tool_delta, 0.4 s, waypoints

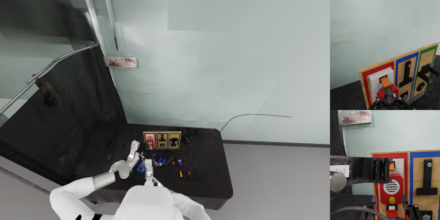R -107 1025 555, -5 -18 98, 100 2 5, 49. L -118 956 564, 46 16 87, 88 1 -47, 0. Camera 1186, 1 74 68, 100 -1 0

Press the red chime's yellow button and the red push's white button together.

R439504497533470533451 L441519500516486496500
